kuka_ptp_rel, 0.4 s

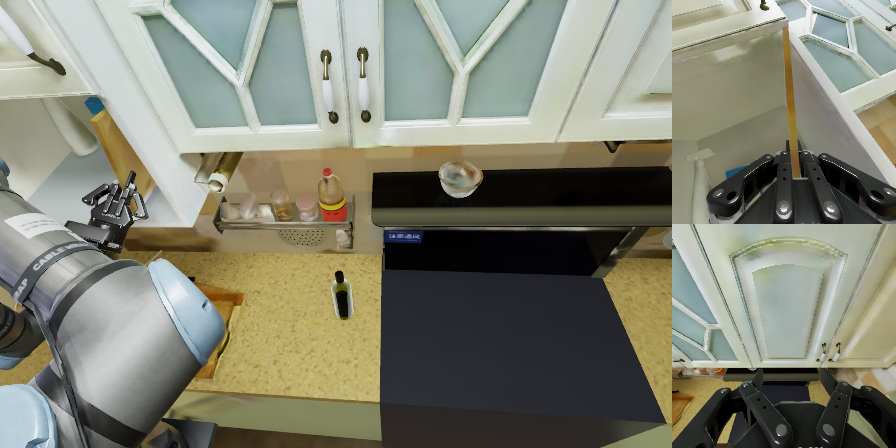R joints -117 -60 -128 -29 113 -17, 370 -528 1194, 84 1 -55, 1 -100 0, 87. L joints -26 -168 -89 -220 28 -33, 538 569 810, 89 -19 42, 0 -91 -41, 11. Camera -2 -1 1292, 64 14 -76, 9 -99 -11

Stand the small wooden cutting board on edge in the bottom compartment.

L: PTP_REL {A1 -3.42, A2 -0.98, A3 0.55, A4 -5.93, A5 2.48, A6 4.65}
L: GRIP(0.0)
